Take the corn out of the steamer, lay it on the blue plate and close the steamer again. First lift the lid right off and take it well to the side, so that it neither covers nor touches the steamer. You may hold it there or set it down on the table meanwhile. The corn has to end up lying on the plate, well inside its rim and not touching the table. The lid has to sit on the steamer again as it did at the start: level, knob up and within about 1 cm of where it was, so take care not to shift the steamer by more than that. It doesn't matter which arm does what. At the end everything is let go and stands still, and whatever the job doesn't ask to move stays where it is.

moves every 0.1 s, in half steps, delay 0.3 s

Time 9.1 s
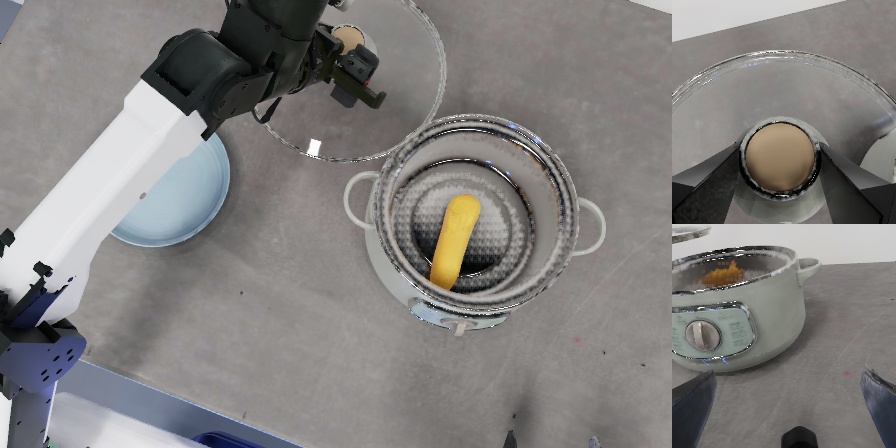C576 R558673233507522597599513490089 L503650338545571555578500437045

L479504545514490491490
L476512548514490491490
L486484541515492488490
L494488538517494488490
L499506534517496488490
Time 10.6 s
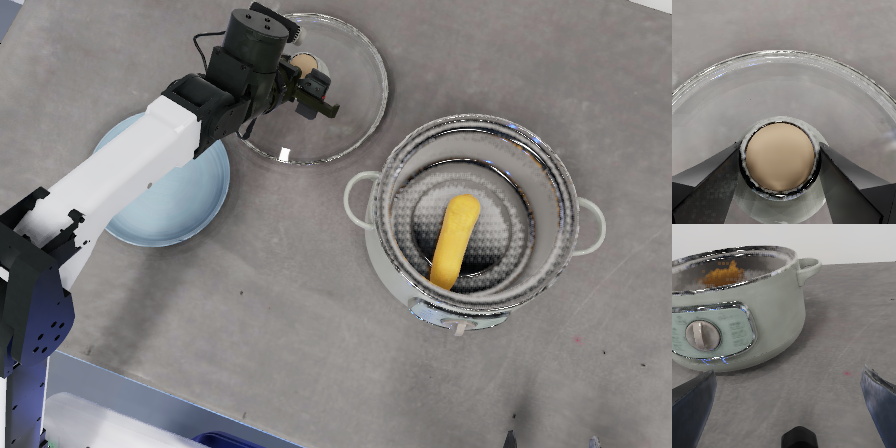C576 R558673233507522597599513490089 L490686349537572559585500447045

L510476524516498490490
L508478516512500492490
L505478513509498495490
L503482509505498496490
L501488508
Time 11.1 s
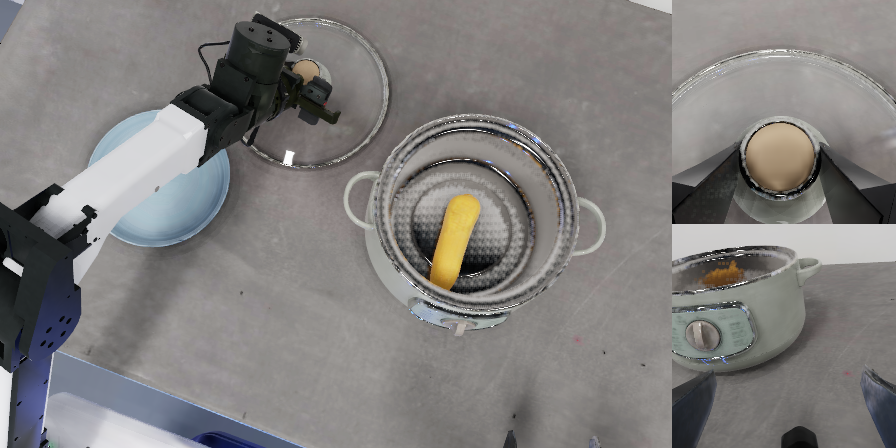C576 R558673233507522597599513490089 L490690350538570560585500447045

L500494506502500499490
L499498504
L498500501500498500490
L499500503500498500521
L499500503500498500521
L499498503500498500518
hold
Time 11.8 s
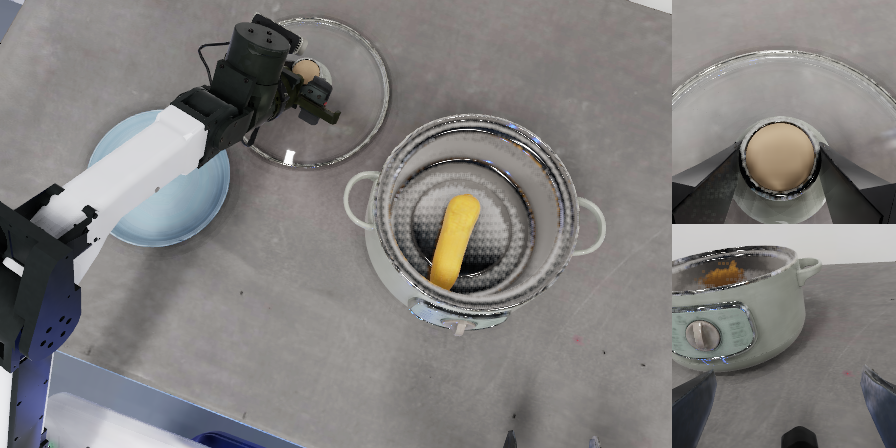C576 R558673233507522597599513490089 L491690350538570561585500447046

hold
hold
hold
hold
hold
hold
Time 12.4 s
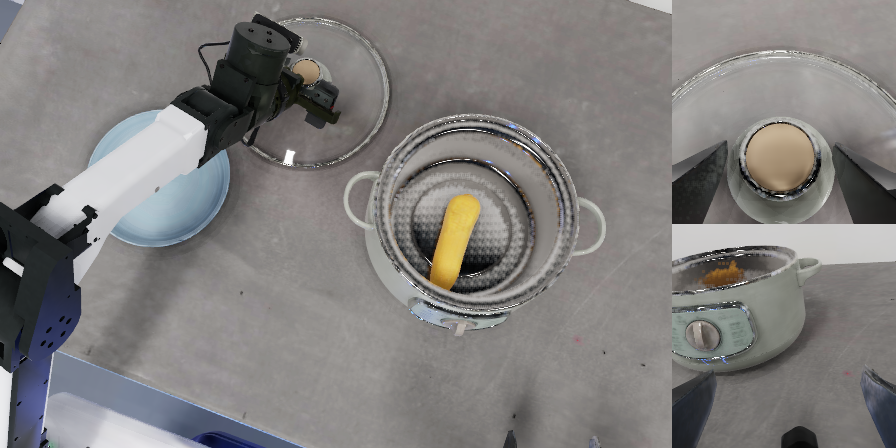C576 R558673233507522597599513490089 L491690350538569561585500447065

hold
L499472498
L502442495
L523414473498498501500
L541398454
L558408434497498503500
L559422427496496506500
L551448432494496506500
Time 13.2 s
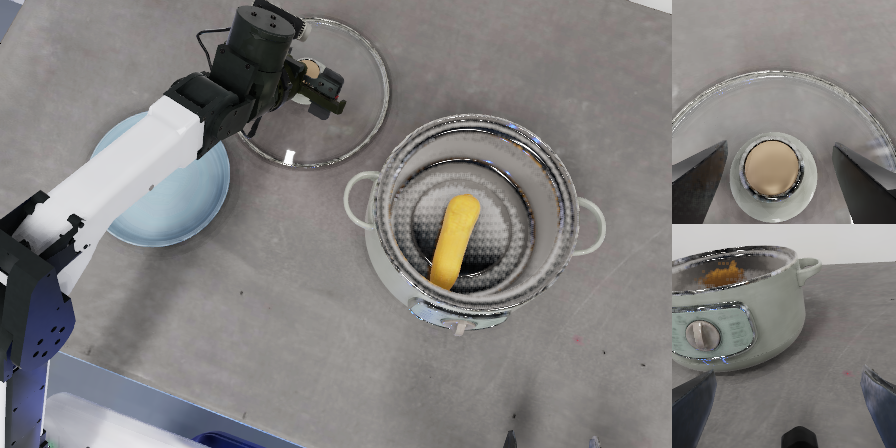C576 R558673233507522597599513490089 L493679348538570561585500448065

L541466440495496504500
L537472447497496503500
L523480467
L529486462498498501500
L537496454
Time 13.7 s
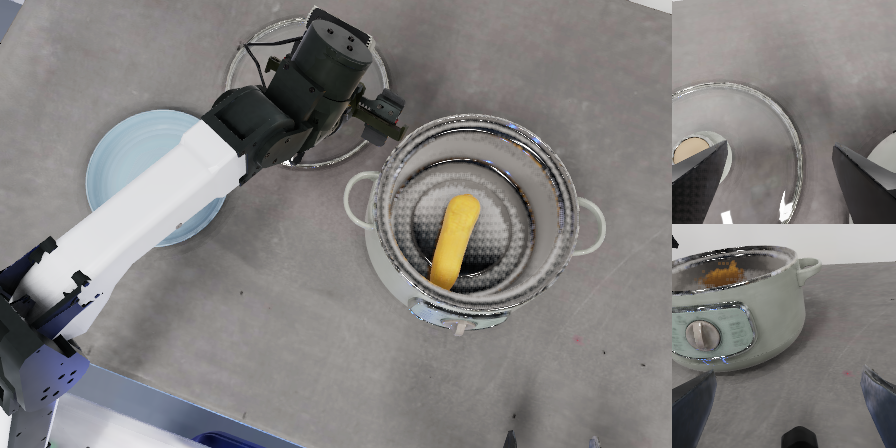C576 R558673233507522597599513490089 L508663332536572559585501448065

L545494447499500503500
L534496459
L529500462499500503500
L536500456
L544502449499500503500
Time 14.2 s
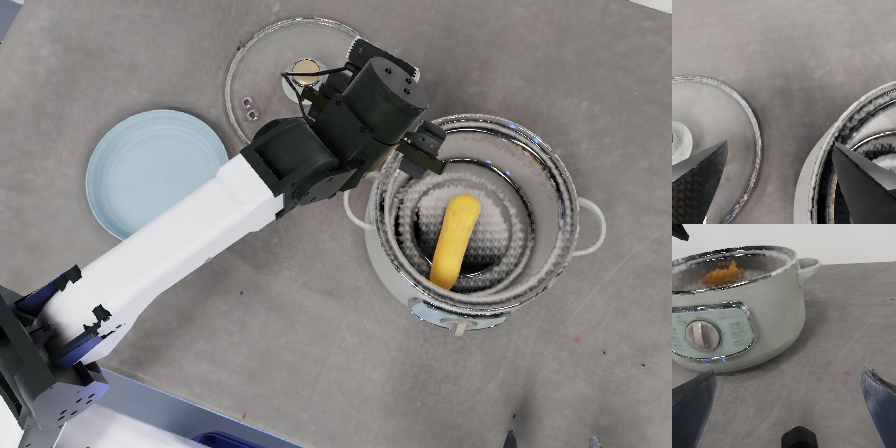C576 R558673233507522597599513490089 L518660321536573558585501447065

L536502456
L531506462
L534508459499498504500
L539512453
L532512457
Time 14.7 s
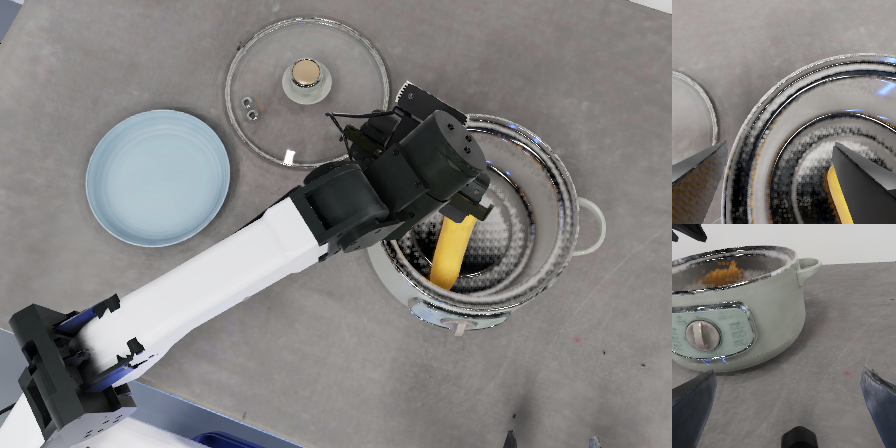C576 R558673233507522597599513490089 L529660310536574557584501446065

L519522475498496505500
L512528485498494505500
L506532487498494507500
L508526487498496505500
L509516489
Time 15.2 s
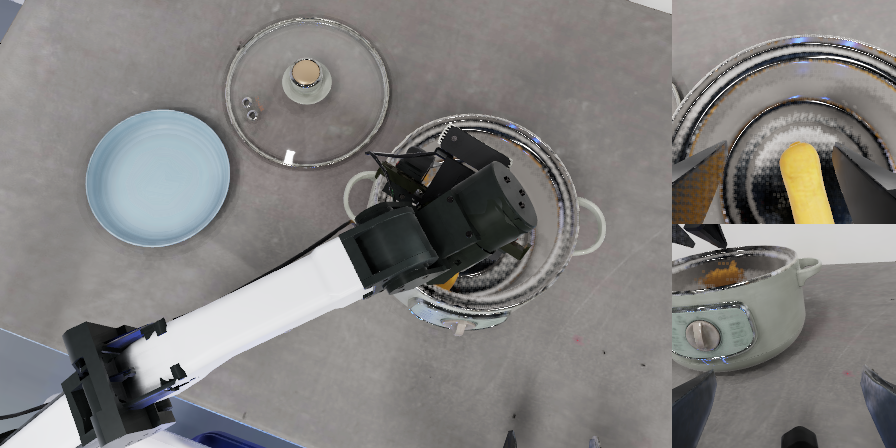C576 R558673233507522597599513490089 L537663301534575556584502446065

L504514492
L502512495
L504512494501498502500
L507510496
L504514494499498504500
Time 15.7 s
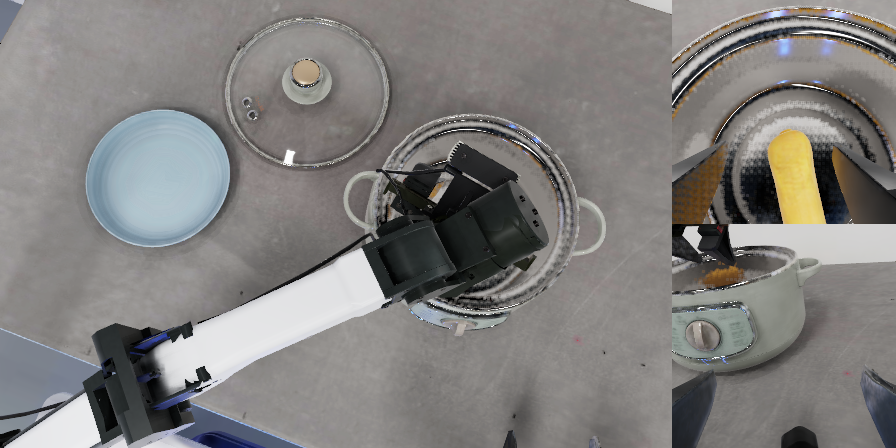C576 R558673233507522597599513490089 L539669298531577555585504447065

L501510497
L496506499
L494502502
L497502503
L497500503
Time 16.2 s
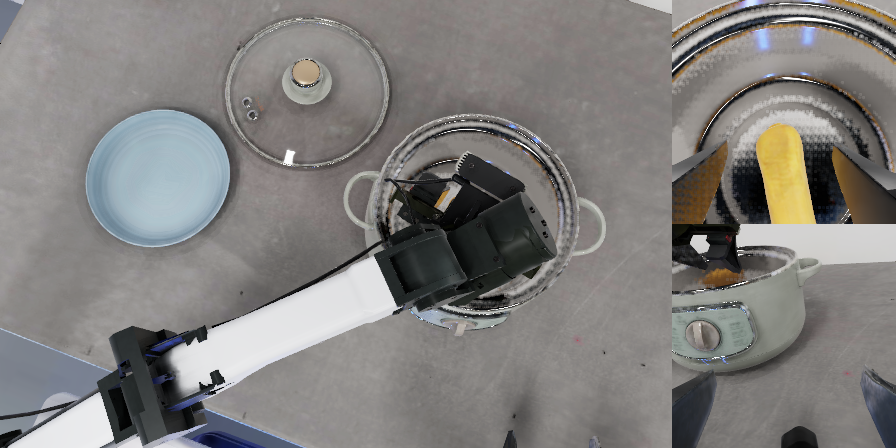C576 R558673233507522597599513490089 L540671297530578555585504448065

L497498503
L497500503
L497500503
L497502503
L496502501
L496502501
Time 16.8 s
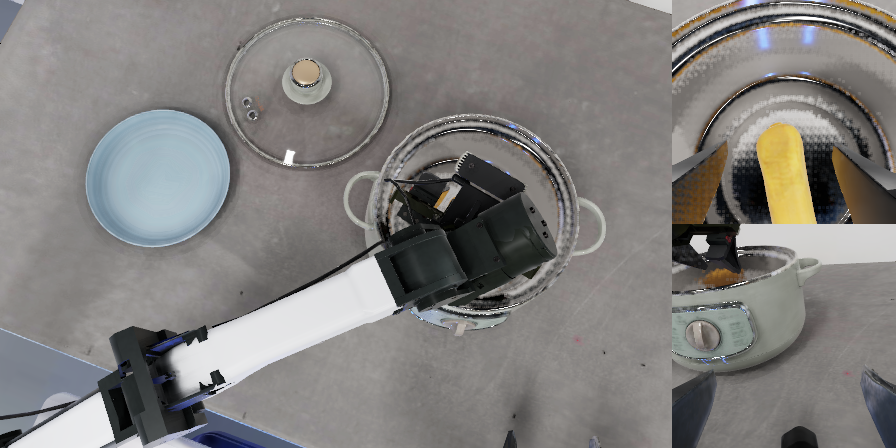C576 R558673233507522597599513490089 L540671297530578555585504448065

L497502503
L497500503
L497500503
L496502501
L496502501
L497502503
L497498503
L497498503
L499520503497502503500
L498544501494506506500
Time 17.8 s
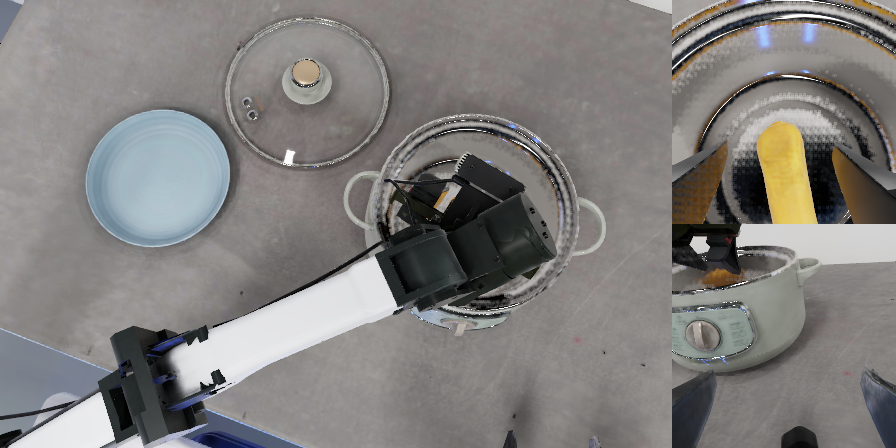C576 R558673233507522597599513490089 L540671297530578555585505448065

L498562501488508508492
L500564500488510508492
L500554500490508508494
L500548500494506506500
L500530500495504504460
L501510502498502501460
L501502502500500500460
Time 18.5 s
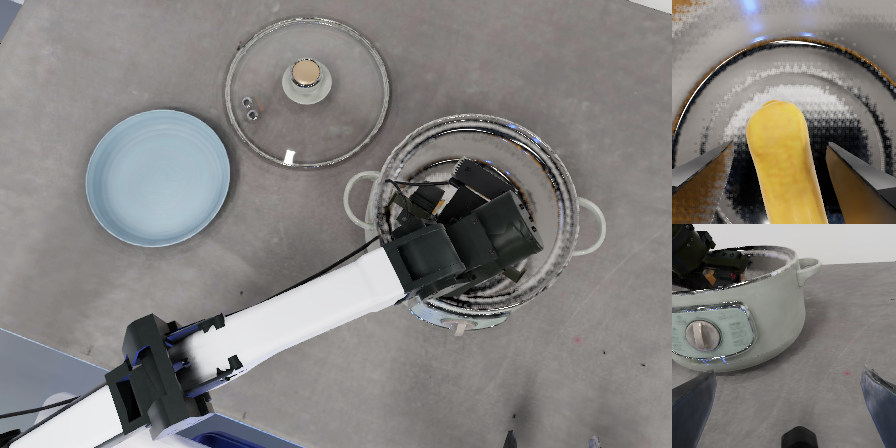C576 R558673233507522597599513490089 L539685296527584547582506443057

L499502503500500500462
L499502503500500500463
L499502503500500500463
L498502501500500500464
L501472504502500495490
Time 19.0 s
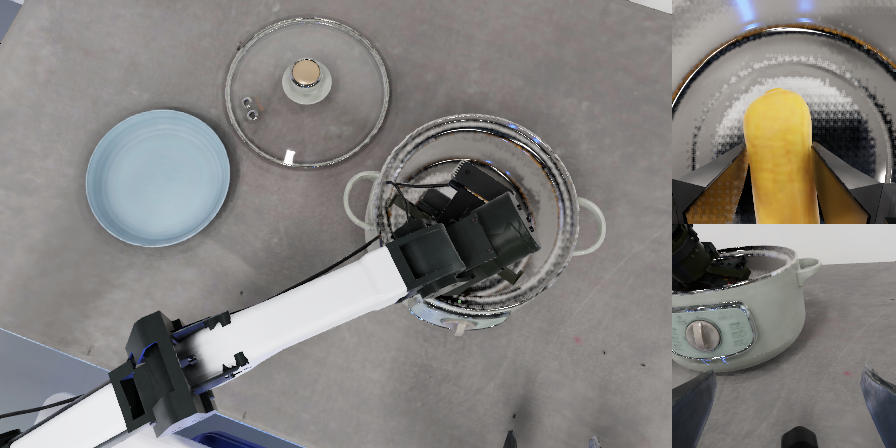C576 R558673233507522597599513490089 L540686296527585546582505443038

L504442507507500489490
L508400510512502481490
L513370513516500473490
L497368516516498473490
L480378515516494478490
L454420520511490488490
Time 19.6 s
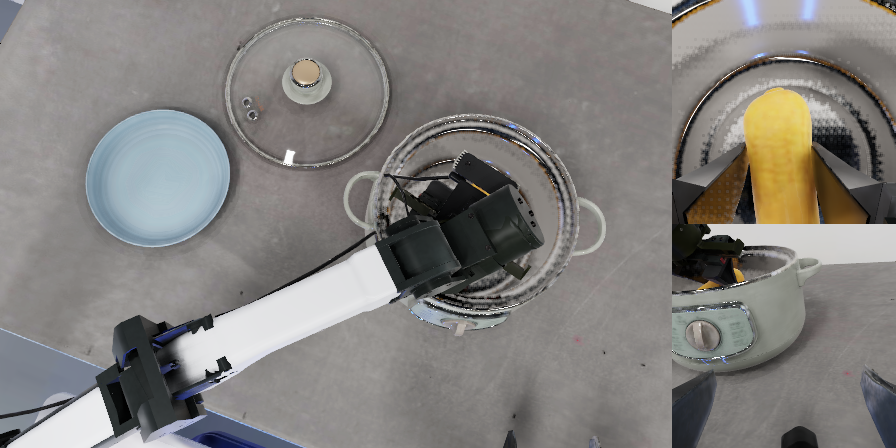C576 R558673233507522597599513490089 L541675297534580549582501443038

L434462523503486497490
L425486521498484501490
L447490518500488500490
L447488518502488499490
L438492515498488501490
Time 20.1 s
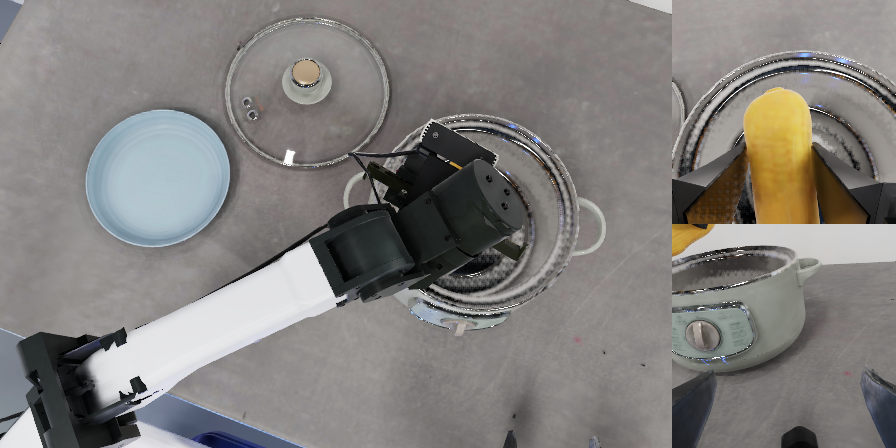C576 R558673233507522597599513490089 L530655300538573556585496448038

L424492520498484501490
L443490518500488500490
L444492517500488500490
L438496515498486501490
L424494518497484503490
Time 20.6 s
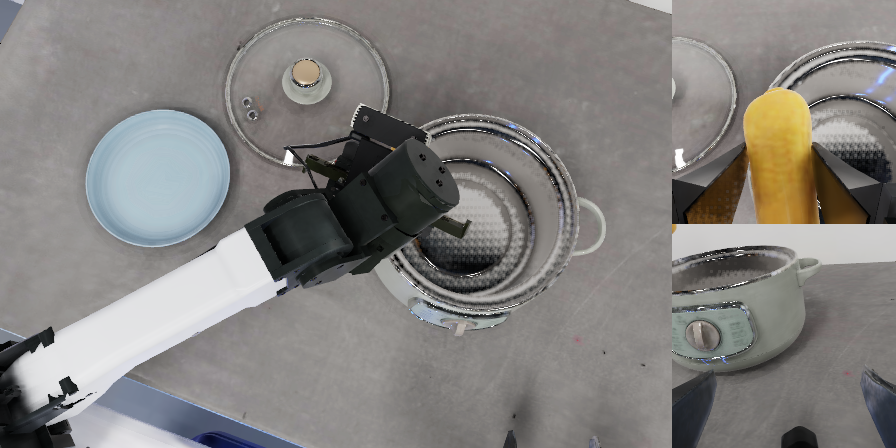C576 R558673233507522597599513490089 L515654304531575559590496457038

L442492516499488503490
L441496514499488503490
L432498513497488503490
L421494516497486503490
L441494512498488501490
